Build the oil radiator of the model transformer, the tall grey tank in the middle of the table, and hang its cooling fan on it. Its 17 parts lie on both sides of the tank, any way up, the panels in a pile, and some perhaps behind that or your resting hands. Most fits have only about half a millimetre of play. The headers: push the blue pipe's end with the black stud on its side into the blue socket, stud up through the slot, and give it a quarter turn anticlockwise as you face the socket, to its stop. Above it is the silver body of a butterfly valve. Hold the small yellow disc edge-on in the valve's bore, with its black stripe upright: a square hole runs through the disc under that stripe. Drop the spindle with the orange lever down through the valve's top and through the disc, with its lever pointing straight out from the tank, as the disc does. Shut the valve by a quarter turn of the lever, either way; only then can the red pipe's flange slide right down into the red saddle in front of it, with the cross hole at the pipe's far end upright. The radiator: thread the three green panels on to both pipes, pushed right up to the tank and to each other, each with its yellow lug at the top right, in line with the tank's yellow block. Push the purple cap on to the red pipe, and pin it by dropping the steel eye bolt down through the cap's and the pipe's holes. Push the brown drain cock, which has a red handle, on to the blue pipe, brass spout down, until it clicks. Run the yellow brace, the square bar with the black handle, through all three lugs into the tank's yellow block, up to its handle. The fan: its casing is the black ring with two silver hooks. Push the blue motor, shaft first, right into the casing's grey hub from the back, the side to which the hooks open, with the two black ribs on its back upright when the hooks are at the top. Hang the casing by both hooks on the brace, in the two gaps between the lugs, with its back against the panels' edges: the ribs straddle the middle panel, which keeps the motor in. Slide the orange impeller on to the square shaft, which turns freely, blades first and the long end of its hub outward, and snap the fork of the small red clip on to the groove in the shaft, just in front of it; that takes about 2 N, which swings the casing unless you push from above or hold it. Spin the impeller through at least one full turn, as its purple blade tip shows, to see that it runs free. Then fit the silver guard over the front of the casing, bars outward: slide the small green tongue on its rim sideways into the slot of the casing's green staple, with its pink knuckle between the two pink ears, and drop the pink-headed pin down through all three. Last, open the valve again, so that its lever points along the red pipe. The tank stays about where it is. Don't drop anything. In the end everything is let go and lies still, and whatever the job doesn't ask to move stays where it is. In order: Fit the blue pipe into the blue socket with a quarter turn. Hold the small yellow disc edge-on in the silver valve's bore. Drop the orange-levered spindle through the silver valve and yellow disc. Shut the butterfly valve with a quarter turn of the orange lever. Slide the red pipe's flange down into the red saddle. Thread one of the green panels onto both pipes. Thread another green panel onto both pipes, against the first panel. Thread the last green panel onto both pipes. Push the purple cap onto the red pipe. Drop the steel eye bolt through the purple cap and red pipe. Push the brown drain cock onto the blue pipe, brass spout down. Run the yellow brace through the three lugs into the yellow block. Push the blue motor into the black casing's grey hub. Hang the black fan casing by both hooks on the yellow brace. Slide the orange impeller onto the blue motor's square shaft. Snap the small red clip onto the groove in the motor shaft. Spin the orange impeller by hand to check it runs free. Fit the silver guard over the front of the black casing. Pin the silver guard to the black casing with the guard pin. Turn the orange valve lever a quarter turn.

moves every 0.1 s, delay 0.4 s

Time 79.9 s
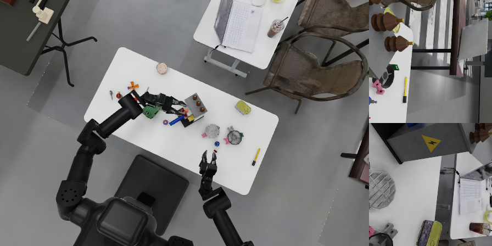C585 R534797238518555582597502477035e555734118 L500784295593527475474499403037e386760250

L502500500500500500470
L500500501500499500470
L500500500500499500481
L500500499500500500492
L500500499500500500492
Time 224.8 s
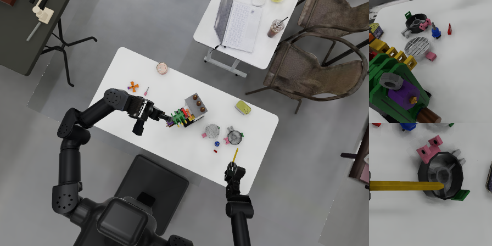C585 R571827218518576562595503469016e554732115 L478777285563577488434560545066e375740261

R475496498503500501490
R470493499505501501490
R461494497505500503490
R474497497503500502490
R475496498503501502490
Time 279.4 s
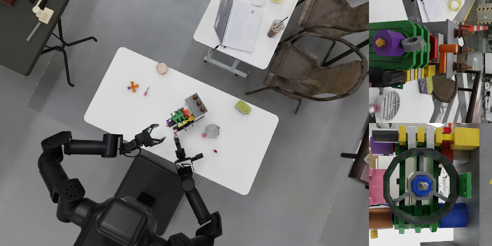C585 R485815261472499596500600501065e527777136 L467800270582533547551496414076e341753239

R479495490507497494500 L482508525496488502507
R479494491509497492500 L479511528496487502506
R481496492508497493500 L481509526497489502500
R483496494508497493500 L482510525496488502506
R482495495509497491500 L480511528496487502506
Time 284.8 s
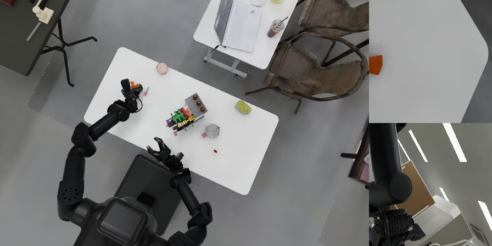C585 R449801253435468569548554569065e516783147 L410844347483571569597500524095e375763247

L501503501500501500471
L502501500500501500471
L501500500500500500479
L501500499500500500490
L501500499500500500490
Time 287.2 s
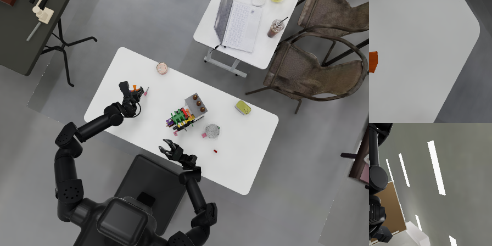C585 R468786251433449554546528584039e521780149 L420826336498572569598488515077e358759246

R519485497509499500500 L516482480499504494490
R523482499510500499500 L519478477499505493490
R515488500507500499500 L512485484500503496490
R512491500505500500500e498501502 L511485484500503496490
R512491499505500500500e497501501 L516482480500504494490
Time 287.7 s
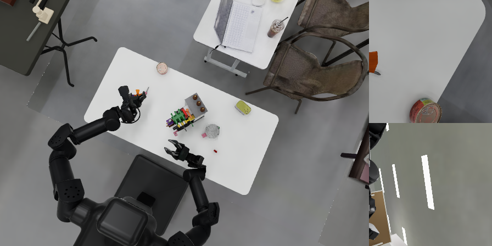C585 R476779249431442544544515588039e522779151 L428817326510573567597479509077e351756244

R514490499506500500500 L519478477500505493490
R509493499504500500500 L512486484499504495490
R506495501503500500500 L512486484500504495490
R505495499 L516482480500504494490
R506495500502500500500 L520479475499505493490
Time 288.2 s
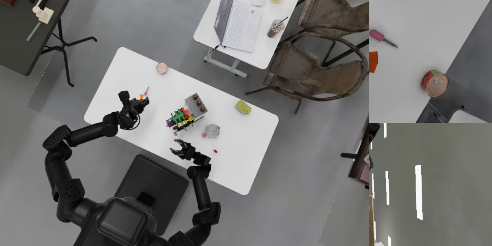C585 R484773248430438536544503590039e523778153 L436808316522572566595469502077e347755242

R505496500 L512486484500503495490
R502498500 L512486484500503495490
L516483479499504494490
L520479475499505493490
L513486484500504495490
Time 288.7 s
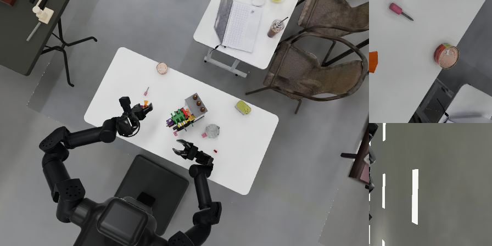C585 R487770248430437533543499590039e523778154 L444799306534570563591459496077e344754241

L513486484500504495490
L516483479500504494490
L520479474500505493490
L514486483499504495490
L514486483499504495490
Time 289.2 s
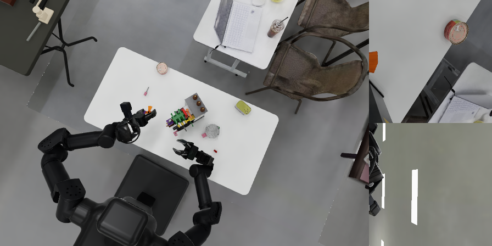C585 R487770248430437533543499590039e523777154 L450792297544567560587452490077e343753241

L518483479500504493490
L522480474500505492490
L515487481499504495490
L515488481499504495490
L518484477499505493490
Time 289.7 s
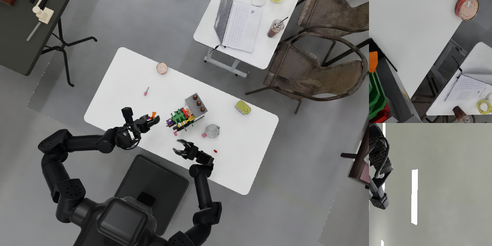C585 R487770248430436533543499590039e523777154 L458784286555563555581443485077e343754240

L522482472499506492490
L515488481500504495490
L515488481500504495490
L518485477499504493490
L520484474499505493490
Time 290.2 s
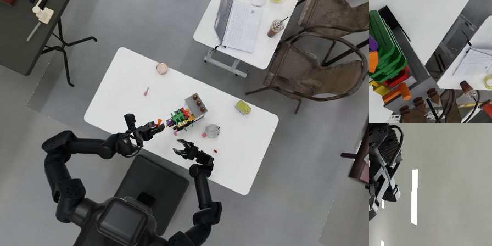C585 R487770248430436533543499590039e523777154 L467776275566556550572434480077e346757240

L515489480499504495490
L512491484500503495490
L511491487500503496490
L510493487499503497490
L508493490500502497490
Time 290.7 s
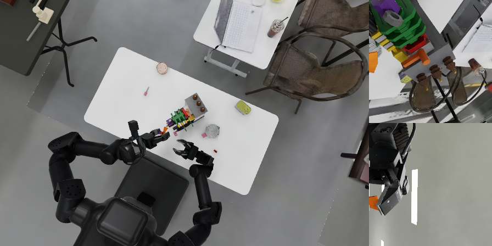C585 R487770248430436533543499590039e523778154 L475769265574550544564427476077e350761239

L507494491500502497490
L505496494
L504497495
L505496494500501498490
L505495493
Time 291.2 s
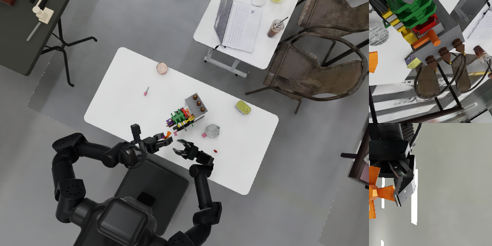C585 R487770248430436533543499590039e523778154 L479766259579546541558423474077e353763239

L505495494500502498490
L504497496
L502499498
hold
hold
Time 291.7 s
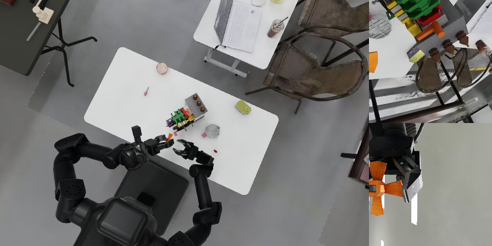C585 R487770248430436533543499590039e523778154 L481764257581544540556422473077e354764239

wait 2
R497497502500500501500
R493494504
R489491506500500502500
R486489507
R486488506
R488488505
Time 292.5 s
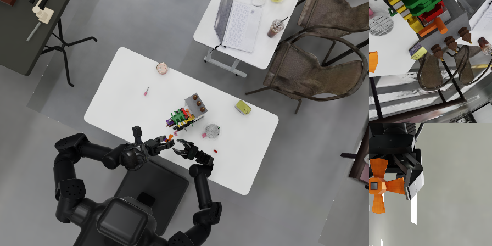C585 R487769248431436533544499590039e523778154 L482764256581543539555421472077e355765239

R490491504
R491493503
R495496502500499500472
R498498501500499500472
R499499500500500500481
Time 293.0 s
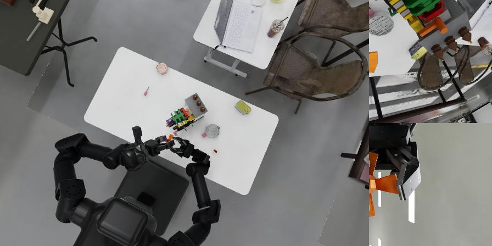C585 R481764251432435534544500590039e523778156 L482764256581543539555421472077e355765239

R499500501500500500490
R499499501500500500490
R499500500500500500490
hold
hold
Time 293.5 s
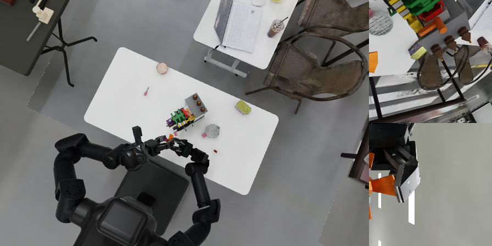C585 R480763252432435533543500590022e523777156 L482764256581543539555421472077e355765239

hold
hold
L500500500500500500526
L500500499500500500526
L500500500500500500520
L500500500500500500505
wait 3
R505506501498503497490 L493496497
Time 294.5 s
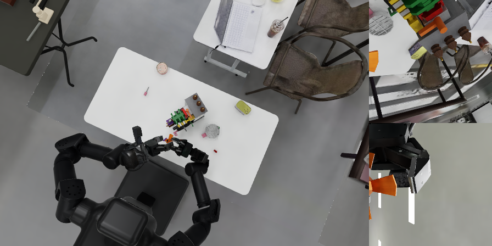C585 R480763252432435533543501590022e523777156 L482764256581543539555421472102e354764239

R510513503495506494490 L486492493
R517523503493510491490 L477489491
R519528503491511489490 L472487489
R520531503491511490490 L483507491501498501500
R519531502492511490490 L495527493501497501500
R513523501494508493490 L500530492
R513521501495506494490 L504531495500498501500
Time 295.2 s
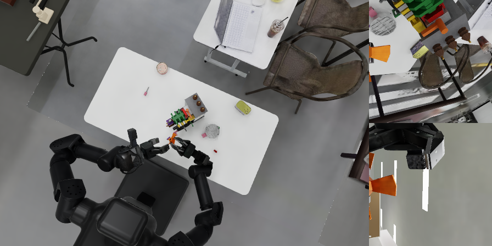C585 R484769254430445545553502585022e526776153 L476760252582543539554421472102e350762238

R513524502494507493490 L507533498501497500500
R515528502493508492490 L509541495500497501500
R509518500496505495490 L505526497
R509518501496505496490 L505526497
R512525502495507494490 L507529499501498500500
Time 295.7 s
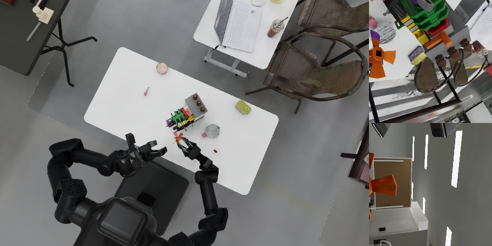C585 R491782256431462562566503575022e530774147 L474770250580541543556422471102e346765233

R515531502493508492490 L508539497501497501500
R510519500496505495490 L506525496
R510519500496505496490e496503495 L505525497500498501500
R512528502495507494490e495504495 L507530499501497500500
R515531502494508493490 L508538496500497501500
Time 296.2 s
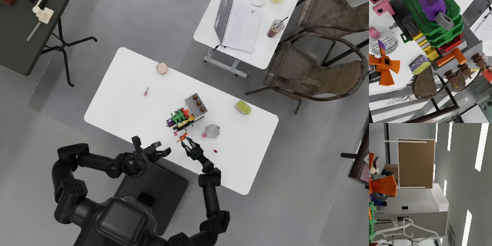C585 R497793257436475573575501566022e532773145 L478785249578540547557423472102e350772227

R510520501496505496490 L505525497
R507517502497504497490 L504518498
R506520503496505496490 L503515500501499500500
R505519503496504496490 L503515499
R505515502497503497490 L503513498
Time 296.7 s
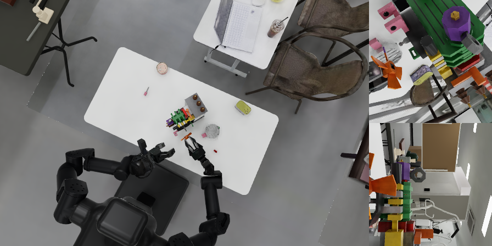C585 R502805258442488581581498558022e531774143 L481799248576540551558424473102e355777221

R505512502498503497490 L502510500500499500500
R504509502499502498490 L501508500
R501505504 L501507499
R498502506 L501507500500499501500
R497501507 L501507500
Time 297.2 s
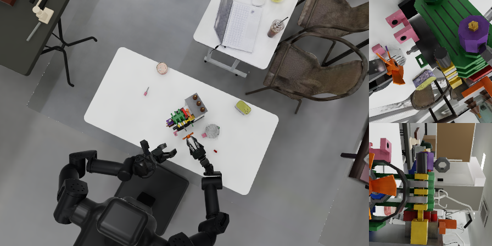C585 R505813259447496585585496553022e530775144 L483805247576540552559424473102e357780219

R497502506499501499490 L501507500
R498501505 L501506500
R499499502 L500503500
hold
hold
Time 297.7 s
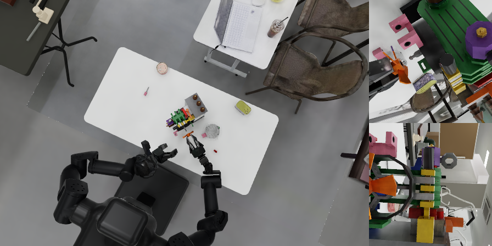C585 R505816262449497586586496551022e528776146 L484808247575540552560424473102e358781217

hold
R501500501501499499490
R501500502502498498490
R501500503
R500499503
R498499504
R497499504
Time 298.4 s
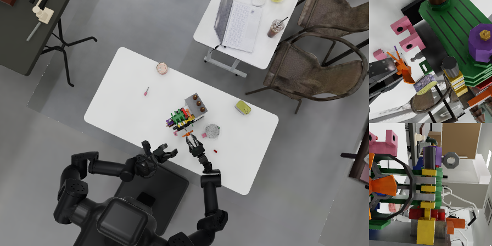C585 R504816263448498586585494552022e528776147 L484809247575540553560424474102e359781217

R498500504
R499500503
R499500502
R499500502
R499501502
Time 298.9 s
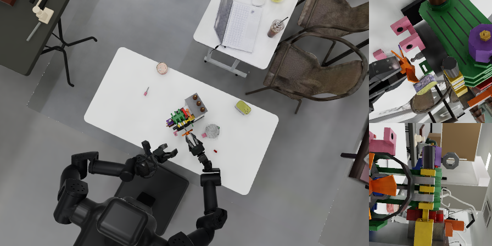C585 R504815264448498585585493552022e527776149 L484809247575541553560424474102e359781217

R499501502
R499500502
R498500502
R498500503
R497500504
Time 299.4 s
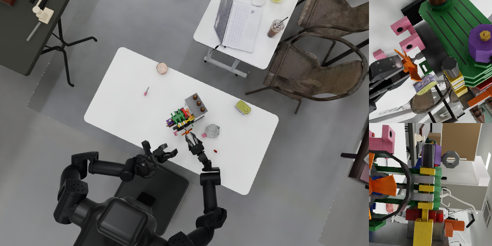C585 R503815266448497585585493552022e527776150 L484809247575541553560424474102e359781217

R497500506
R496500506
R497500506
R497501506
R496500506
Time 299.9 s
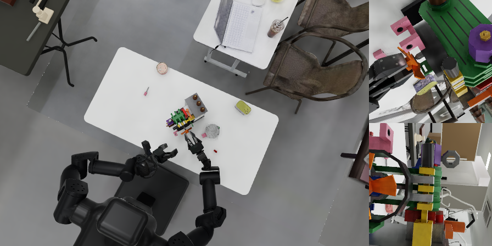C585 R502815267448498585585493552022e526776151 L484809247575541553560424474102e359781217

R497500505
R498500505
R497500504
R498500503
R499500502
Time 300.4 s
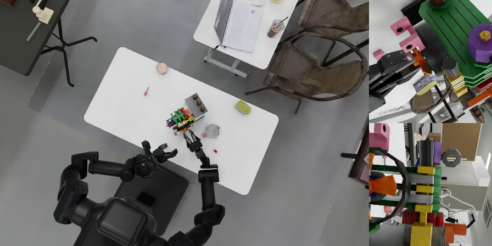C585 R500815270448497585585493552022e525777153 L484809247575541553560424474102e359781217

hold
hold
hold
hold
hold
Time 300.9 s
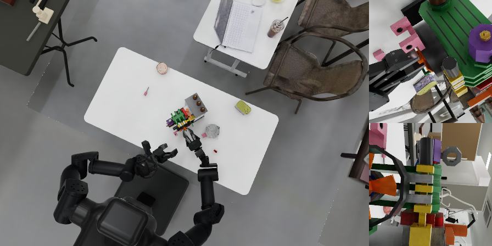C585 R499815272448498585585493552022e524777155 L484809247575541553560424474102e359781217

hold
R500500500500500500526
R500500500500500500526
R500500500500500500519
R500500500500500500505
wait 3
R504500493
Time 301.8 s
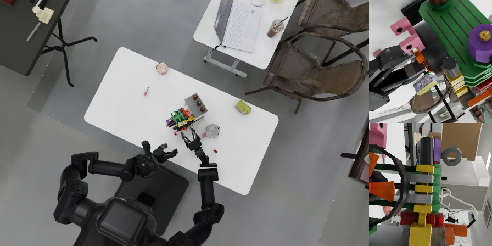C585 R499815272448498585585493552046e524777155 L484809247575541553560424474102e359781217

R508501486
R518502478496499497500
R524502475493498495500
R518500484495499496500
R516501486492497494492
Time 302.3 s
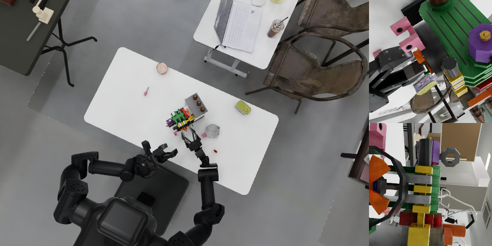C585 R500815270447497585585493552046e525776153 L484809247575541553560424474102e359781217

R521501484488495491492
R532498482488494489490
R530499482488494489494
R529502483487495488492
R529503483487494488494
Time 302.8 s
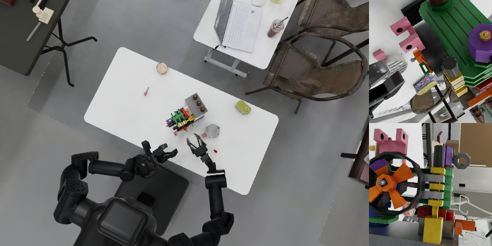C585 R509817261444513582582492557042e536769144 L484809247575541553560424474102e359781217

R529504483488494489494
R530505483488495489500
R529507483487495488500
R529507484487494488500
R529509484488494489500e504492502
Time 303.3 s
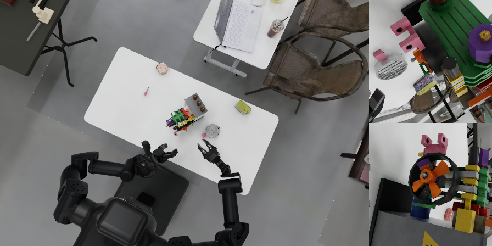C585 R524819251442543569573491568030e548755138 L484809247575541553560424474102e359781217

R530510484488495489500e503494503
R519506491493498494500
R515505493495498495500
R517510489492497493500
R518509491492498493500
